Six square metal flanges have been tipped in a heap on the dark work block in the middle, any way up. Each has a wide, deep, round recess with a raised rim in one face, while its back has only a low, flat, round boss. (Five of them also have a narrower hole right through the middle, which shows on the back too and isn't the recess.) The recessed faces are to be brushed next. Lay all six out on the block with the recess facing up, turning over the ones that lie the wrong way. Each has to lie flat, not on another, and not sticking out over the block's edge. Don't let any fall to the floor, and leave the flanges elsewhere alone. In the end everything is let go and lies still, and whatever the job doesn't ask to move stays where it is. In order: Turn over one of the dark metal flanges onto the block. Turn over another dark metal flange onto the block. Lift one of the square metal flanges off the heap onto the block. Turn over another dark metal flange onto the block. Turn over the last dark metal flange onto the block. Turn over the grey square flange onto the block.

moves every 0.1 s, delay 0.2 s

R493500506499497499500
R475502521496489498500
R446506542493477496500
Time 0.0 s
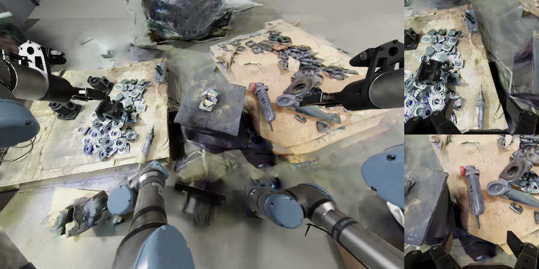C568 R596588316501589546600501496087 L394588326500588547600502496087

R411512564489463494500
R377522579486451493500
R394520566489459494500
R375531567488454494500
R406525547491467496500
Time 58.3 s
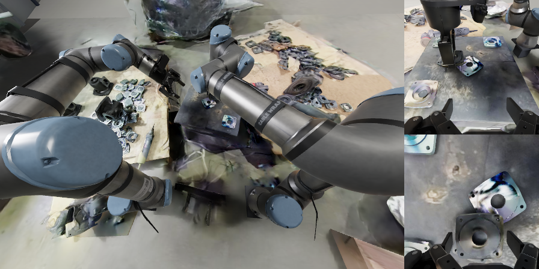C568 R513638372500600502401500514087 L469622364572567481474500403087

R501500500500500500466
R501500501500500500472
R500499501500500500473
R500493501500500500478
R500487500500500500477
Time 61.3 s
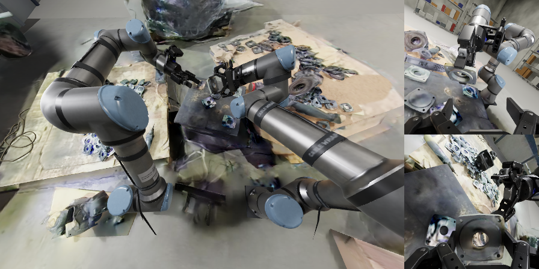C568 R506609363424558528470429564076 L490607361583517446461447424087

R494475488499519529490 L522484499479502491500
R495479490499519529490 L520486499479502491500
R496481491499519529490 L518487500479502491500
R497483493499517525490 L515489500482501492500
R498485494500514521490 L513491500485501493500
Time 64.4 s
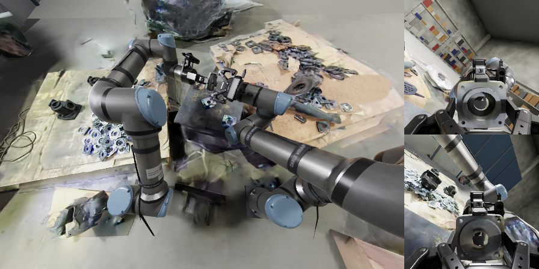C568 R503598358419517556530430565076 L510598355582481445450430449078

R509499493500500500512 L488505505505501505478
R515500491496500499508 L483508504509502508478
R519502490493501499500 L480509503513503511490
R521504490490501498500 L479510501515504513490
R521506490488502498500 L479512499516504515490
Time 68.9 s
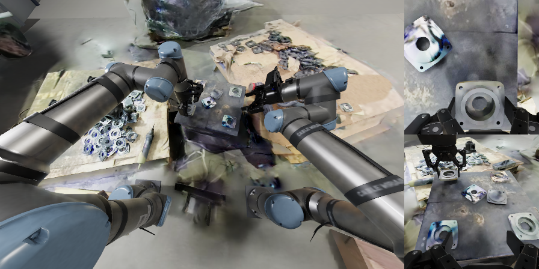C568 R545620345430567527535500594087 L475638344505600495475496403076

L497505499504501503490
L498504500503501502490
L498504500
L499503500
L499503500
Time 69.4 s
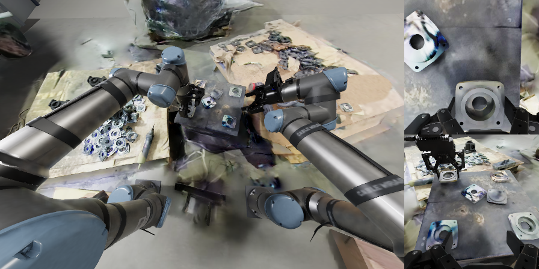C568 R546620345430567526535500594087 L474640343501600499474499403076

L499503500
L499503500
L499503500
L499503500
L499504500
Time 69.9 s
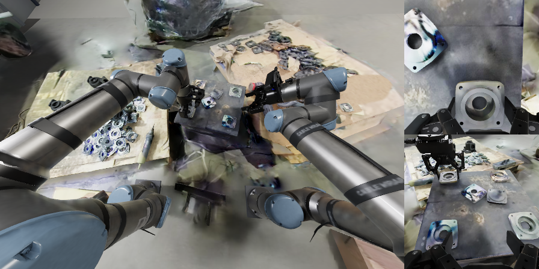C568 R546621345430567526535500594087 L474641343500600499474499404076

L499504500
L499504500
L499504500
L499503500
L499502500
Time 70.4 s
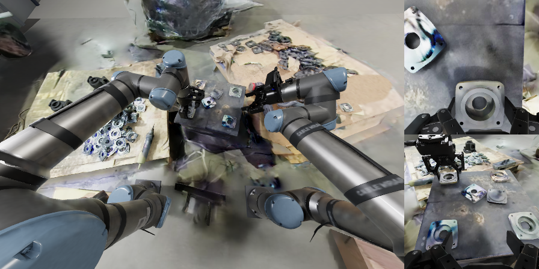C568 R546621345430567526535500594087 L474642343500600500474500404076

hold
hold
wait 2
L499499501501500500514
L499498501500500500512
L500491500500500500512
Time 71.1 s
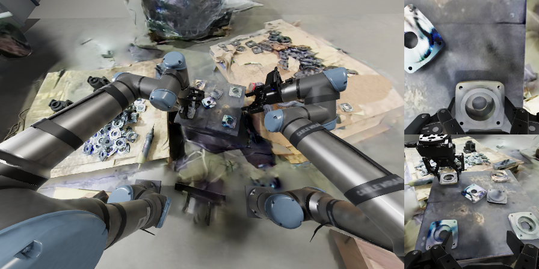C568 R546621345430567526535500594087 L474643343500600500473500404076

L500483500500500500512
L502464501500500500508
L505448502
L514438507
L523433511
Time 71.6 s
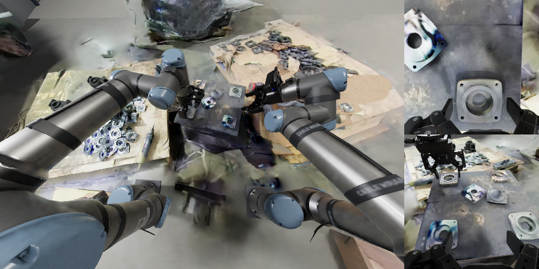C568 R546621345430567526535500594087 L474639343500600500473500404088

L525442512
L525453512
L518468508
L512481505
L507489503
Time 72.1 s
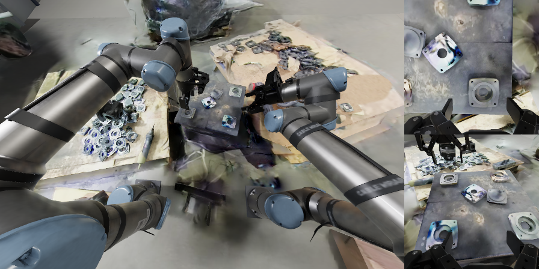C568 R546620345430567526535500594087 L479622346500600500473500404088

L504495501
L502498500
hold
hold
hold
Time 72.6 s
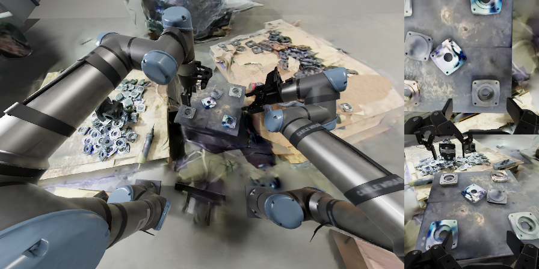C568 R546620345430567526535500594087 L482618347500600500473500404088

L503500501500498500500
L507503504500494500500
L514507509500488500500
L521511515500481500500
L529516520500474500500
L536520523500468500500
L541524525500464500500
L543526525500463500500
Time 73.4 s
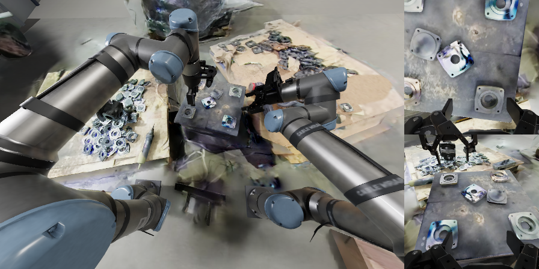C568 R546620345430567526535500594087 L486620350500600500488500401088

L543527524500463500500
L541526521500466500500
L535523517500471500500
L527518513500478500500
L518512508500485500500
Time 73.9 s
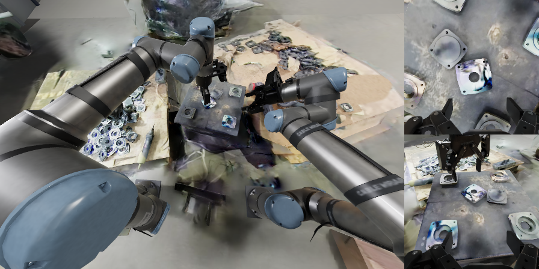C568 R546620345430567526535500594087 L498628357500600500524500403088

L511507505500491500500
L506504503500495500500
L503502502
L502501501
hold
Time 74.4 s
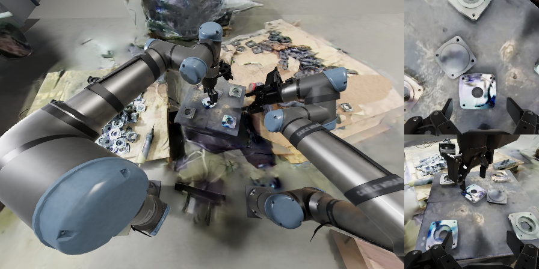C568 R546620345430567526535500594087 L504632360500600500539500408088

hold
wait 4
L499506500
L499512500
L499518500
L499517500
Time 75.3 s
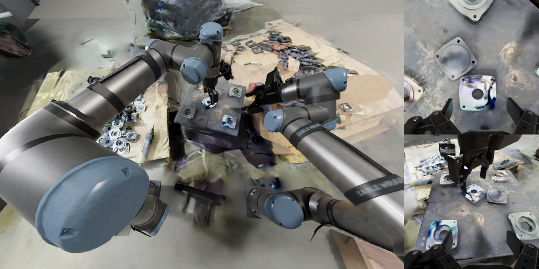C568 R546620345430567526535500594087 L504632360500600500540500408088

L499519500
L499520500
L499522500
L499518500
L499516500
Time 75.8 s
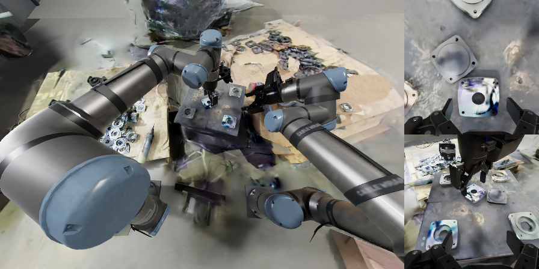C568 R546621345430567526535500594087 L504637360500600500540500408088

L499513500
L499510500
L499507500
L499505499500500500493
L499504499500500500493
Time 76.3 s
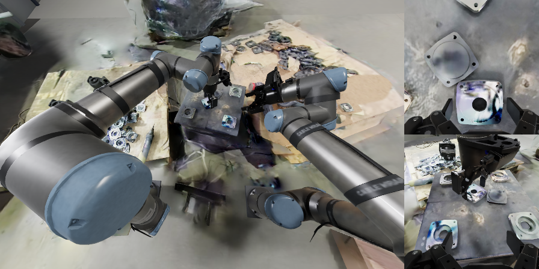C568 R546620345430567526535500594087 L504641360500600500540500408088

L499503499500500500466
L499502499500500500466
L499501500500500500472
L499500500500500500473
L499494500500500500478
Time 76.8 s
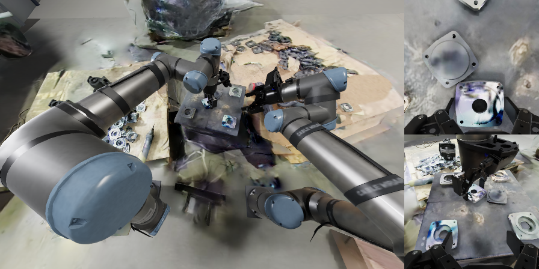C568 R546620345430567526535500594087 L504642360500600500540500408078

L499488500500500500478
L499482499500500500478
L500476500499501498490
L500474500498501495490
L501473500497501493490
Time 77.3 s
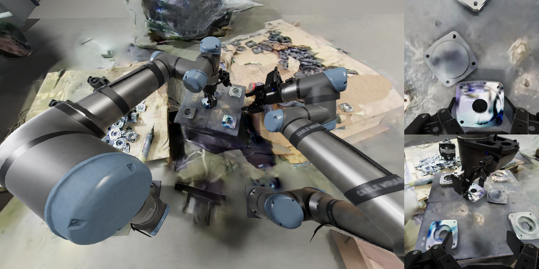C568 R546620345430567526535500594087 L504641360500600500540500408076

R497499500502499501500 L501477499495501489490
R495497501505499501500 L501480499493501487490
R491494502509498502500 L502482498490502482490
R489493502512498502500 L503483498488502478490
R485490503515498502500 L503481497486503474490
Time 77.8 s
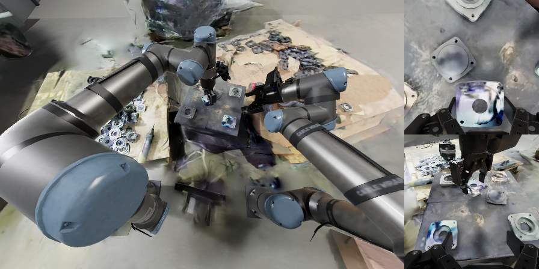C568 R545620345430566527535498594087 L504634360508600496538493408076

R483489504516498503500 L503479497486503472490
R481487504517498503500 L504477497485503471490
R479485505517498503500 L504474497485503470490
R476484505517498503500 L504472497485502470490
R475483506517498503500 L504471498485502470490
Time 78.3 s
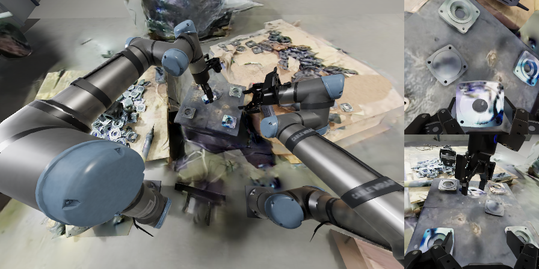C568 R541617346428560535533485593087 L505629359532593481531471409076

R473482506517498503500 L504470498484502470490
R472481506517497503500 L504469498484503470490
R471480506517497503500 L504468498484503470490
R470480506517497503500 L504467498484503470490
R470479506517498503500 L504466498485502470490
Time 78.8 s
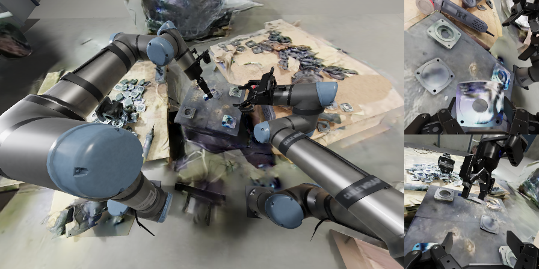C568 R533612348425550543532470590087 L506621357558574466515449415076

R469479506517498503500 L503466498485502470490
R470480506518498503500 L503467498484502471490
R471480506518498503500 L503467498484502471490
R472481506518498503500 L503469499484502471490
R473482506517498502500 L503469499484502470490
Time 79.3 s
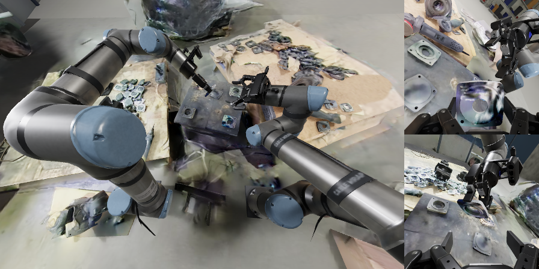C568 R524605350423540549531455584087 L507612356575547453494434425076

R475483505517498502500 L502471499484502470490
R477485505517498502500 L502473500484502470490
R479485505517497503500 L501475500484502471490
R481486504518497503500 L501477501484502471490
R484488504515498503500 L501481501486501475490
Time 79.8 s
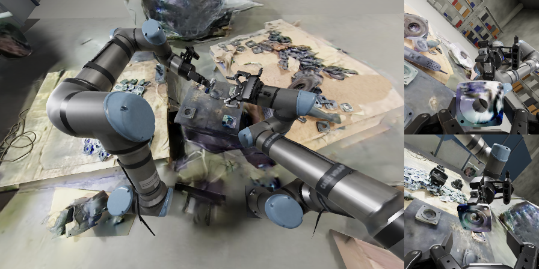C568 R516600352421528554530441575087 L508603355582513445470428438076

R487490503513498502500 L501483501488501479490
R491493502509499501500 L501488501492500486490
R494496501505499501500 L501492501495500491490
R497498501 L500495501497500495490
R498499501 L500497500
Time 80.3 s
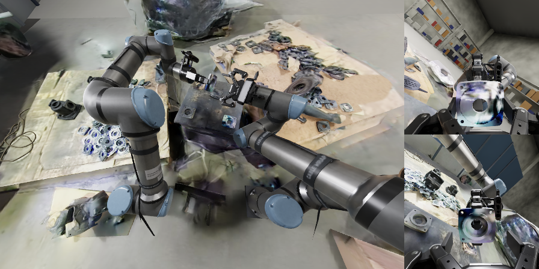C568 R512597353419518556530432567087 L509598355582486444452430448076

hold
hold
hold
hold
hold
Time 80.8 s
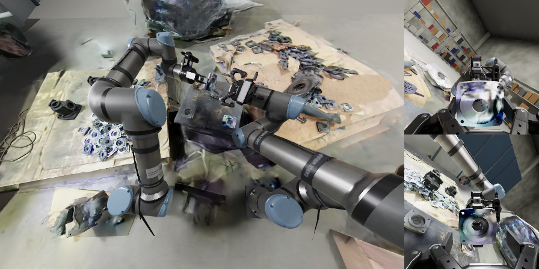C568 R511597353419517555530431566087 L509597355581482444450430449076

R495501503
R491502506501501500500
R486503509
R483504512
R481505513
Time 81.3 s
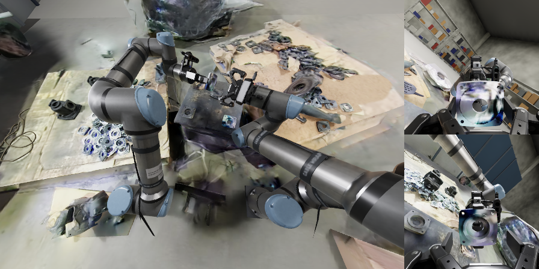C568 R510597353419517555530431565087 L509597355581482444449430449076

R481505513
R485504510
R488503509
R490503507
R493502505
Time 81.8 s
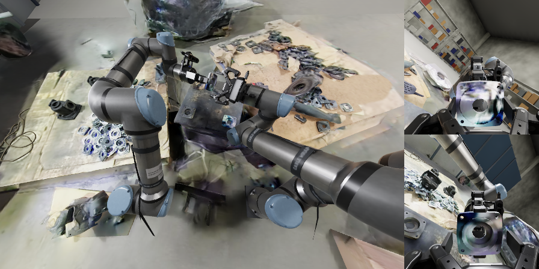C568 R505598357419517556530430565087 L509597355581482444449430449076

R495501504
R497501503501500500493
R498501502501500500493
R499500501501500500466
R500500500500500500466
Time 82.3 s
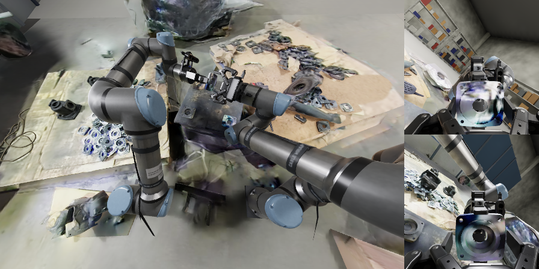C568 R503598358419517556530430565087 L509597355581482444450430449076

R500500500500500500472 L500500500500500500514
R501500500500500500473 L500500500500500500512
R506501497498501498477 L495502503500500500512
R511502495497502497477 L490503506500500500512
R516502492496502496477 L485505508500500500508
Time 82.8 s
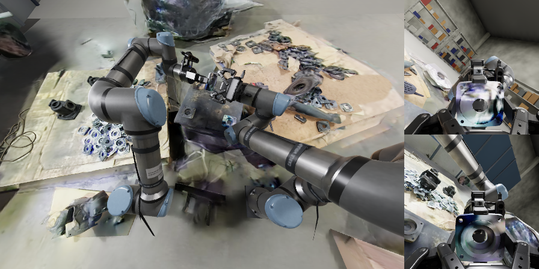C568 R503598359419516556530430564076 L509597355581482444450430449077

R520505492493503493490 L482507510505500502500
R522508492490504490490 L480509510509499504500
R523510493487505488490 L479510510514499506500
R523512494486505487490 L479509508517498507500
R523514494485506486490 L478510507518498508500
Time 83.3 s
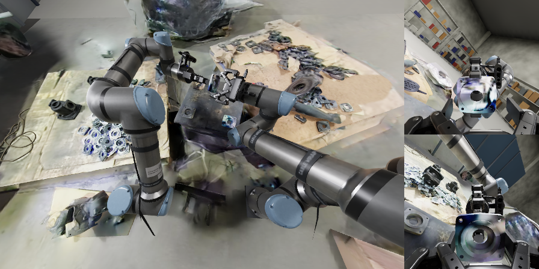C568 R507600357421524557528432568076 L505599357581485444450431447087

R523515495485506486490 L478511507518498508500
R522515496485506486490 L478511506519498508500
R522515496485506485490 L478512506519498508500
R521515497485506486490 L478512506519499508500
R521516497485506485490 L478512505519499508500
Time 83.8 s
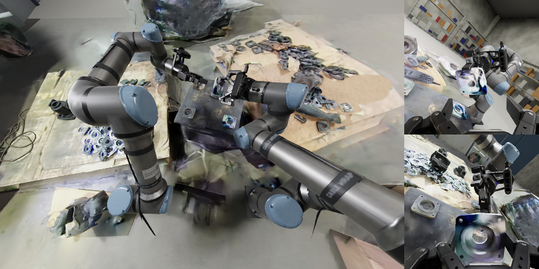C568 R513604355429543556523440577076 L498602359583502444457438434087

R520516497484505485490 L478512505519499508500
R520517497484505486490 L479512504519498508500
R519517497484505486490 L479513504519498508500
R519517497485506486490 L479513504519498509500
R519518498485506486490 L478513504519498509500
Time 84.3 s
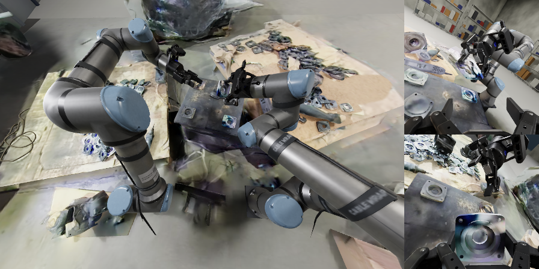C568 R519609355440562551519450584076 L492606361583519447462449423087

R519518498485506485490 L478513504519498509500
R518518498485506485490 L478514504519498508500
R518518498485505485490 L478514503519498508500
R517519499484505485490 L478514503519499508500
R517520499484505486490 L478514503519499508500
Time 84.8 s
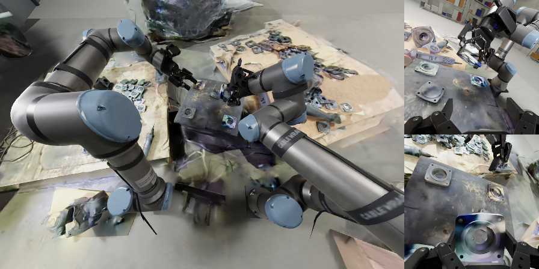C568 R524615354454578542518462590076 L486610362581536454468462413087

R517520499484506486490 L479514503519499508500
R516520499485506486490 L479514503519498508500
R516520499485506485490 L479514503519498508500
R516520499485506485490 L479514503519498508500
R515521499484506485490 L478514502519498508500
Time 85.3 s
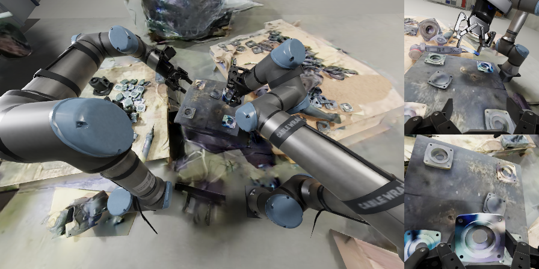C568 R529621354468590531519474595076 L479615363578551464471478407087

R515521499484506485490 L478514502519498508500
R514521499484505486490 L478514502519498508500
R513521499485505486490 L481512502515499507500
R512520499486505487490 L483510501510499505500
R511518499487505487490 L486509501506500503500
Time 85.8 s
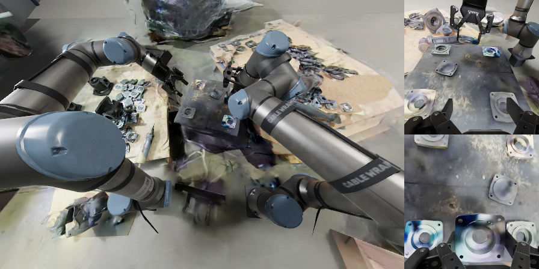C568 R533627354484597517521487597076 L473619364574563476474494404087

R510516499488504489490 L488507501503500501500
R508515499491503491490 L491505500
R507514500493502494490 L494503500
R506513500496501496490 L497502500
R505512500497501497490
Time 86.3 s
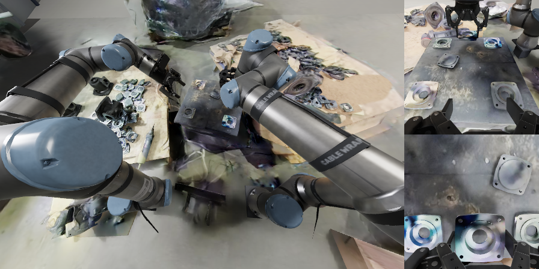C568 R536633353496600504525497597076 L469622364572567481475500403087

R505511500498501498490
R505510500
R504508500
R504508500
R503508500
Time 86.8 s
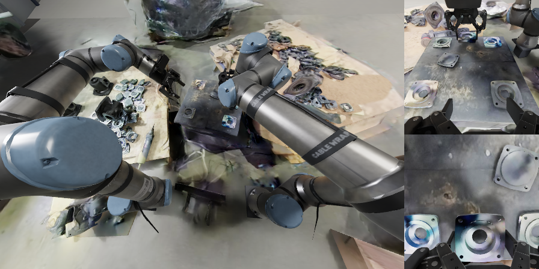C568 R537636354499600501526500597076 L469622364572567481475500403087

R503507500
R503507500
R502507500
R502506500
R502506500
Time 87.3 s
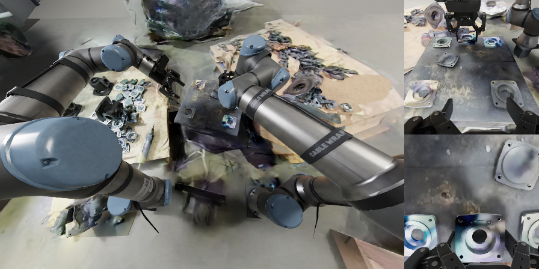C568 R538638354499600500526500597076 L469622364572567481475500403087

R502505500
R502505499
R502505499
R502505499
R502505500
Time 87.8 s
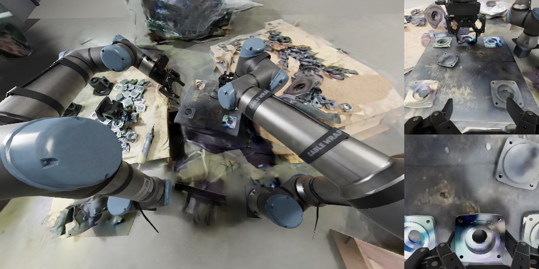C568 R538640354499600500526500597076 L469622364572567481475500403087

R502505500
R502505500
R503505500
R502504500
R502503500
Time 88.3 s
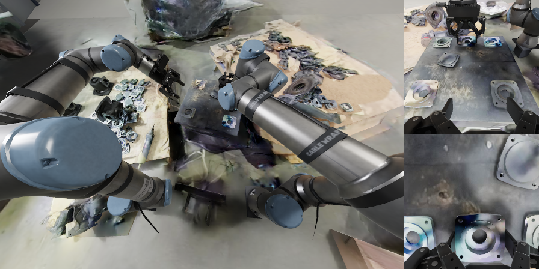C568 R538641354499600500526500597076 L469622364572567481475500403087

R502502499
R502501499
R502501499
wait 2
R502500500500500499514
R501499500500500499511
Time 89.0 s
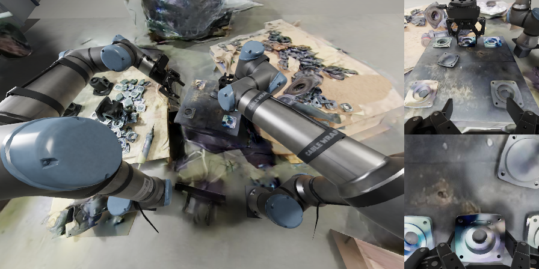C568 R538642354499600500526500597076 L469622364572567481475500403087

R501491500500500499511
R500483500500500500511
R497464501500500500508
R494449501
R484439504
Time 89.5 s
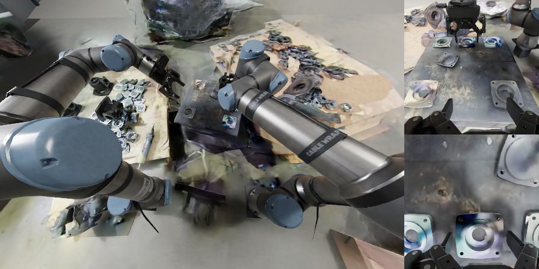C568 R539641354500600500526500597087 L469622364572567481475500403087

R475433506
R472442506
R473452506
R480468504
R487481503
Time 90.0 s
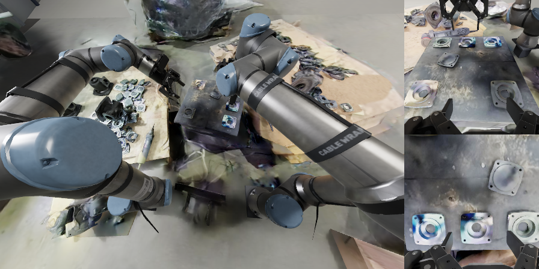C568 R534624355500600501526500597087 L469622364572567481475500403087

R492490501
R495495501
R497498500
R498499500
hold
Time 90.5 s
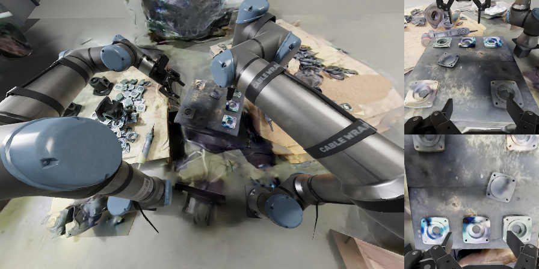C568 R531618356500600501526500597087 L469622364572567481475500403087

hold
R489506513500505500500
R469523541500517500500
R450543568500528500500
R446550575500531500500
R457542560500525500500
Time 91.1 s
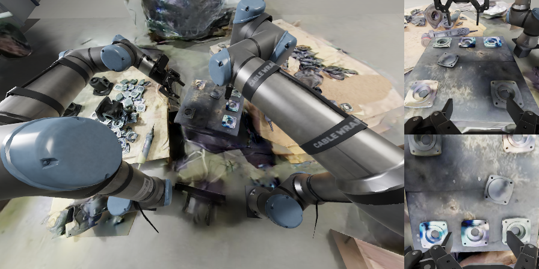C568 R528619359500600500531500595087 L469622364572567481475500403087

R471530540500516500500
R484517522500509500500
R492508511500504500500
R496504505
R498502502
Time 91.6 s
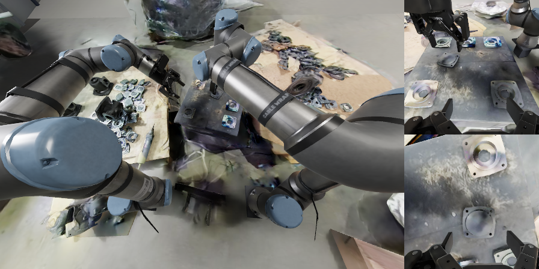C568 R516630375500600500552500586087 L469622364572567481475500403087

hold
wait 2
R500506501500500500493
R500512501500500500493
R500518500500500500493
R500516500
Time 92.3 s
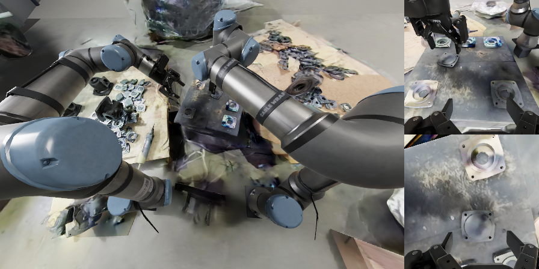C568 R516631376500600500552500585087 L469622364572567481475500403087

R500519500
R500520500
R501522500
R501518499
R501516499
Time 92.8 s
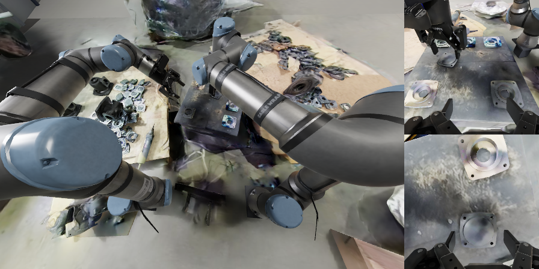C568 R515636376500600500552500585080 L469622364572567481475500403087

R501513499
R501510499
R500507500
R500505500500500500493
R500503500500500500493
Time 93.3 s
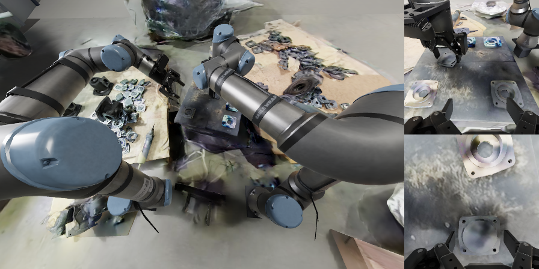C568 R516640376500600500552500585080 L469622364572567481475500403087

R500502500500500500473
R501501499500500500473
R501501499499500500479
R501501499499500500480
R501495499499500500485
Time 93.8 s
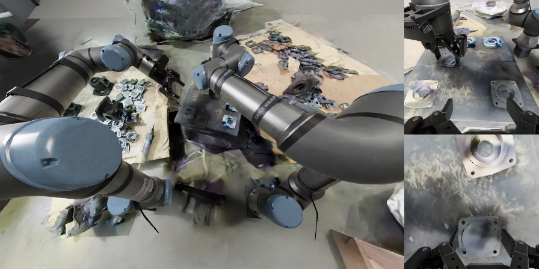C568 R515641376500600501552500585071 L469622364572567481475500403087

R501489499499500500485
R500483500500500500485
R500478501502499502490
R500475501504498503490
R500473501506497504490
